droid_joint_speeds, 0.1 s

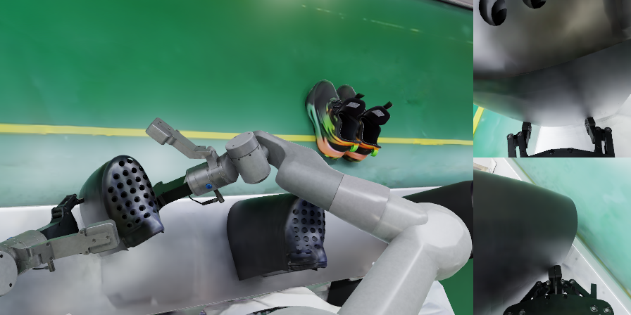R joints 94 53 -123 -103 104 39 22, 325 -81 54, -15 64 -75, 62 -53 -58, 0. L joints -10 55 47 -130 -16 32 -21, 302 19 56, 36 -70 -62, -93 -25 -25, 70. Camera 157 203 926, 26 -51 -82, -16 -86 49

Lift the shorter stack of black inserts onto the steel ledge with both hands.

[-0.04, 0.01, 0.02, -0.17, 0.27, -0.02, -0.30, 1.00, 0.03, 0.24, -0.07, 0.01, -0.09, -0.26, -0.17, 0.00]
